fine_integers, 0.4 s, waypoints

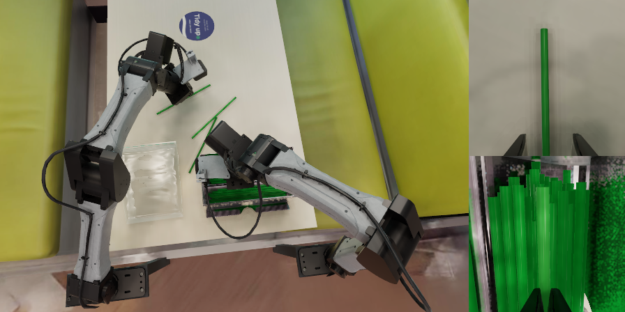R 255 -41 106, 14 18 -97, 99 0 14, 6. L 531 59 56, 26 -41 -87, -89 -45 -5, 24. Camera 89 4 833, 27 -8 -96, -11 -99 5
25501,-4068,10590,-21722,-22078,-3482,592,53091,5948,5594,24198,-15035,6649,2416

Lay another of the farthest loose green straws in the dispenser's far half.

25372,-4153,12799,-21615,-21945,-3570,1864,53096,6630,3393,24203,-15037,6627,2442
